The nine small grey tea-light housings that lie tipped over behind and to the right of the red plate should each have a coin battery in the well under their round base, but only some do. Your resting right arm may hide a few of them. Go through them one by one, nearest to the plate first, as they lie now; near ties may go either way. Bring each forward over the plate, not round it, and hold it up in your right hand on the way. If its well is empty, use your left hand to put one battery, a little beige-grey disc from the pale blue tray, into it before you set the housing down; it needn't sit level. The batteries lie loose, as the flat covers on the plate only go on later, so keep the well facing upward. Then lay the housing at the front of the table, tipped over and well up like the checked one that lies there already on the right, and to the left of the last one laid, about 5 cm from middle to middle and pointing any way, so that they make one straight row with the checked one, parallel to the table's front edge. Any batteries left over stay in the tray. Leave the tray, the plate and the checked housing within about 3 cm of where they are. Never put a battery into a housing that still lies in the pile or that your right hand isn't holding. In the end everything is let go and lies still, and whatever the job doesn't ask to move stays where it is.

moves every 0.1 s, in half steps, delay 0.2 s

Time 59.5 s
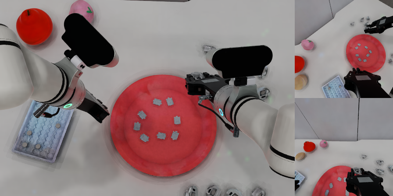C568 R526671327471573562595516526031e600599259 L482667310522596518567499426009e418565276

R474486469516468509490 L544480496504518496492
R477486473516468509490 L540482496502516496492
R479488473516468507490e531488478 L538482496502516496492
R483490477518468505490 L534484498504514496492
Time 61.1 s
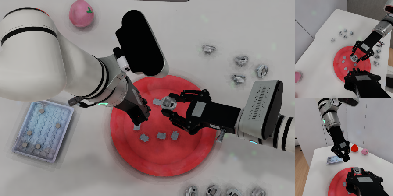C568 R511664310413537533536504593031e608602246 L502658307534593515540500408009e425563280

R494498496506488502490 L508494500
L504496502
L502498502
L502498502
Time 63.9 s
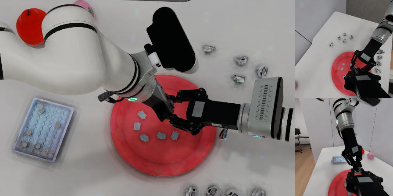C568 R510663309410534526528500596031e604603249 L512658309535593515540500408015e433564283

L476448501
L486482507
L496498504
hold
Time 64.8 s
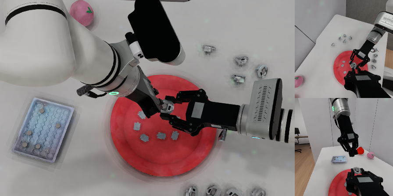C568 R510665307411537527529500596031e606602248 L503651307534593515539501408015e425559280

R504510472495504488490 L430524494498498502500
R504510472495504488490 L428524494
R504510470495504488490 L430522494498500502500
R504510470497502488490 L430524494
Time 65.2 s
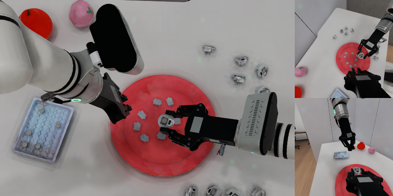C568 R511667301416546528533502594031e611599246 L489656306533593514538501407015e416559275

R504510472497502488490 L430524496498498502500
R504510472495504488490 L426524496
R504508472495504488490 L430522496498496504500
R502510470495504486490 L430524494498496504505
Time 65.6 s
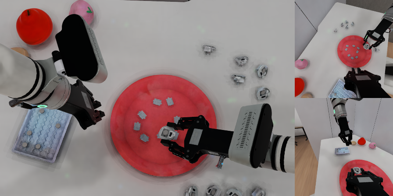C568 R511670295421554529535502593031e614594248 L476660305532594513536500407015e408559269

R502510468495504486490 L430524494500500502505
R502508472497502490490 L440520495
R504510470495504488490 L442518497498498502500
R504514464491506483490 L436520497498500504500
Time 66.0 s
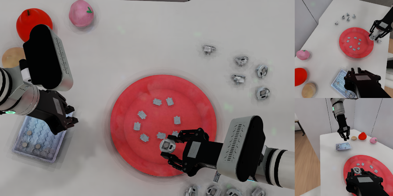C568 R512672290427562529538502593031e614588255 L463665304530595512536500407019e403560263

R499508474495502490490 L452516495
R501508476497502490490 L458516494
R504518466493504484490 L452518495500500502500
R498518456491504481490 L440522495498498504500
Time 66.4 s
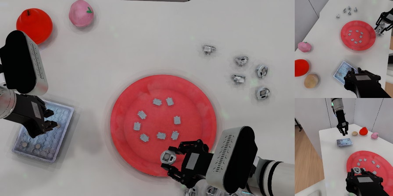C568 R513675285435570529542502591031e611586261 L454668303529595511535501406019e400561259

R496518458491508485490 L448520495498500504500
R498520462491506483490e476526503 L454522493
R500522464489506483490 L460522492498500502500
R497518474491506483490 L466522492496500504500e500506498
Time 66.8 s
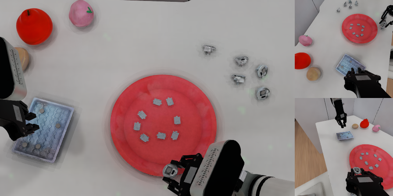C568 R514679277446580527545501589031e605588264 L443672303526596511534501406019e399562256

R497520476493504484490 L472522494e502506502
R497522478493504486490e470532494 L480520499500502502500
R499522480493504488490e479538483 L482520501500500502500
R501522490494506494490 L482522495498500504500
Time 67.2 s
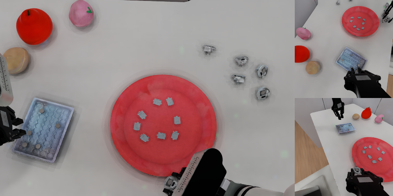C568 R514683273456587524548500588031e599592266 L436676302524597509534501406019e399564255

R498520494 L484522495
R502520496e506528468 L490520497498502502500
R502520494e510532460 L492520498498502502500
R502518494 L496518496498502502500
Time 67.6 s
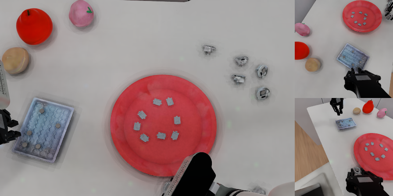C568 R514687272459588523549499587031e597597263 L432680302521597508533501406019e399566256

R500516494 L498516498
R500510498 L500510500500502502500
R502508496e508524464 L500512500
R502508496e508528456 L500512502
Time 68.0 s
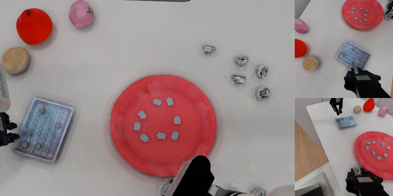C568 R514690271459588523550500587031e599601257 L431683301520598507533500405019e400568256

R502508496 L500514502
R502506498 L500514500
R500504498500500500514e501514476 L500510498
R500502498500500500510e504518470 L502504498
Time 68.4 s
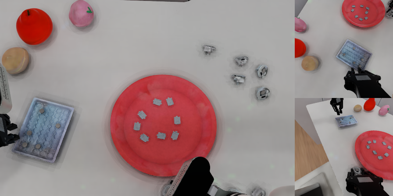C568 R514691271459588523550500587031e600604252 L430685302519598507532501405019e401570257

R502502496498504500507
R502502496
hold
hold
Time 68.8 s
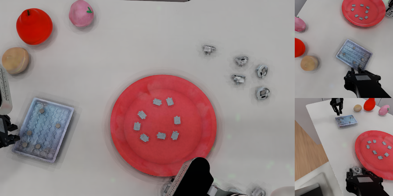C568 R514691271459588524550500586040e600606249 L430686301519598507532500405019e401570257

hold
hold
hold
hold
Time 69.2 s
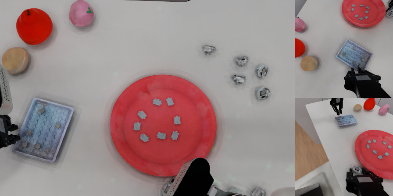C568 R514692271460588523550500586040e600606249 L431686301520598507532500405019e401570257

hold
R506474498
R514450495
R526442507500506500500
R535444522498512498500
R540460542498514498500
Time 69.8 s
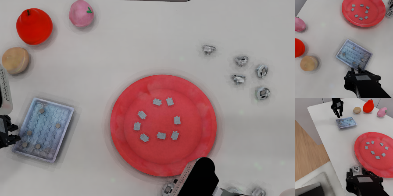C568 R516684270460588524552501586040e603603250 L431686301520598507532500405019e401570257

R541472554500516498500e526476505
R537484548500514498500e520482499
R533492548498514500500
R537496556498516498500
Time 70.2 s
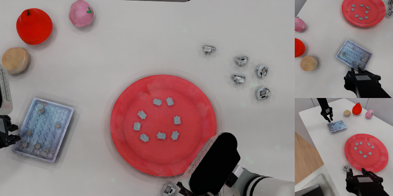C568 R523677279463589527560501580040e607599252 L431686301520598507532500405019e401570257

R535498556500514496500
R533500552500514498500
R539500560498516498500
R535500554500514498500
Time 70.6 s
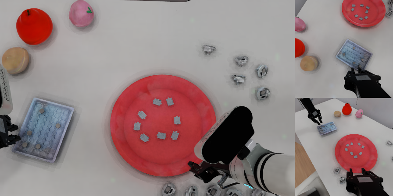C568 R529676289466590529568502574040e609595254 L431686301520598507532500405019e401570257

R535498556500514498500
R537500558498518498500e505474520
R535498558500516498500
R533498554500514498500
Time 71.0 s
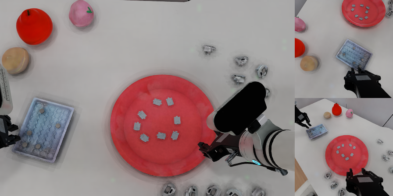C568 R536676300471590531575502566040e610591257 L431686301520598507532500405019e401570257

R537498560498518498500
R528498544500514498500
R524498541500514498500
R528500546498518500500
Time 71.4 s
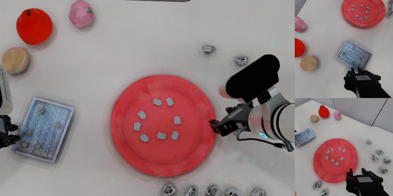C568 R542676310475591534582501558040e610588260 L431686301520598507532500405019e401570257

R533498556498522498500
R531500550498522498500
R526502543498522498500
R524504539498522498500
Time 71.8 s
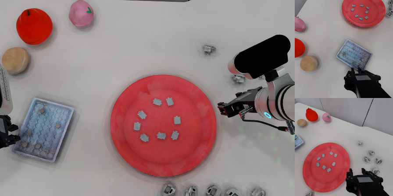C568 R547676319480591535589501546040e608587262 L431686301520598507532500405019e401570257

R520506535498522498500
R518506533498522500500
R516508529498522500500
R517508527496522498500
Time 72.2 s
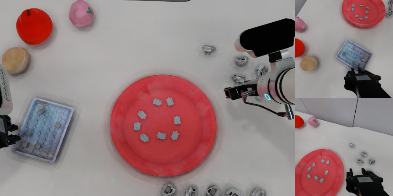C568 R552677326487592536595501532040e604588265 L431686301520598507532500405019e401570257

R513510523496522498500
R511510523498522498500
R509514519498520498500
R507514516498520498500
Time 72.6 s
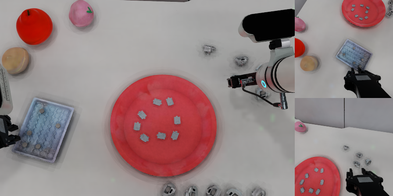C568 R555679331494593536599501516040e600589268 L431686301520598507532500405019e401570257

R505514512498522498500
R503514510498520498500
R502508506498512500500
R502508504498512500500
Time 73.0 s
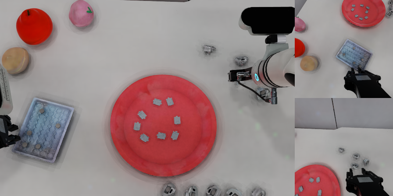C568 R556681334500594535600499502040e595590270 L431686301520598507532500405019e401570257

R504512504498518500500
R500514504498512498500
R500512504
R502506502
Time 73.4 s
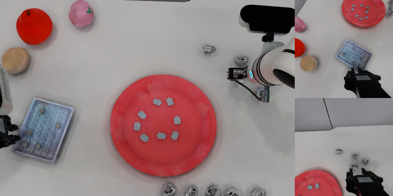C568 R556684334503594534600499493040e591592271 L431686301520598507532500405019e401570257

R504502502
hold
hold
R502504502 L508504502
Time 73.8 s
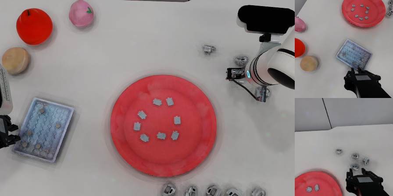C568 R556684335504594534600499493040e590592271 L431686301520598507532500405019e401571257

R502508504 L518506505
R500510504 L524506507
R500510504 L525506511
R502508504 L524506509
R502508506 L522506509
